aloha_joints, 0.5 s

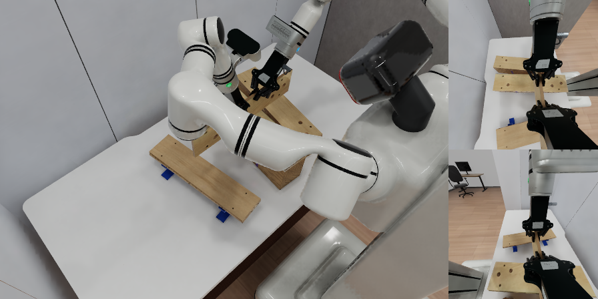R joints 77 66 -156 -76 -35 -44 113, 368 22 291, 1 70 -71, 100 -1 0, 8. L joints -77 -66 137 73 -111 -75 46, 369 83 281, -1 -33 -95, -100 0 0, 10. Camera -90 553 1032, 42 -38 -82, -67 -74 0
[-1.337, -1.156, 2.389, 1.281, -1.935, -1.314, 0.805, 0.16, 1.349, 1.146, -2.721, -1.330, -0.603, -0.765, 1.978, 0.14]

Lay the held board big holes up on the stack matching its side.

[-1.300, -1.001, 2.314, 1.244, -2.056, -1.435, 0.826, 0.40, 1.266, 1.146, -2.709, -1.348, -0.580, -0.733, 1.947, 0.00]
